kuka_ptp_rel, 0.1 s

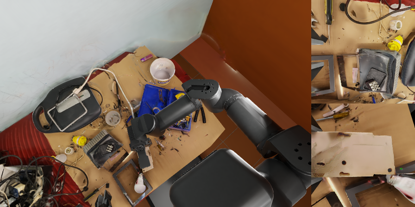R joints -66 -9 107 -87 14 9 68, 298 82 77, -13 4 -99, 27 96 0, 67. L joints 18 107 -69 -139 85 -36 23, 198 336 153, 58 -18 -80, 5 -96 26, 29. Camera 204 56 1033, 25 -17 -95, -55 -84 0

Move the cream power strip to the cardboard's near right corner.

R: GRIP(26.4)
L: GRIP(30.3)
